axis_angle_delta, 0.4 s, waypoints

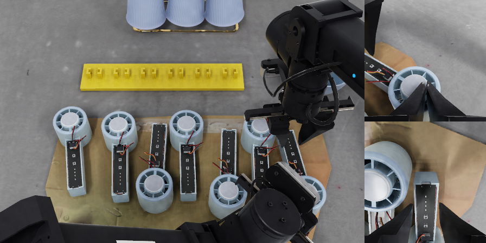R 390 -182 56, -10 -2 -99, 12 -99 1, 28. L 276 -191 68, 57 -69 -44, -77 -64 1, 0. Camera 2 -1 700, 55 1 -83, 1 -100 0

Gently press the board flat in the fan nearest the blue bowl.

right position: 0.0 0.0 0.9; rotation: 0.31 -0.95 -0.10 0.2; gripper: 2.3
left position: -0.3 0.4 -1.1; rotation: 0.92 0.36 -0.18 1.9
